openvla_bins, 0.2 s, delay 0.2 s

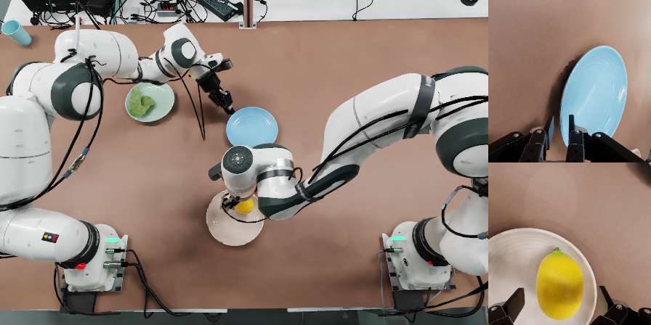R -2 126 983, 4 37 93, 82 -55 19, 88. L -56 -201 1139, 52 69 50, 55 18 -82, 22. Camera 1021, -2 -37 -93

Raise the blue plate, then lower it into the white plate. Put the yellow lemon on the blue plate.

128 130 131 128 128 128 255 129 129 129 128 128 128 63
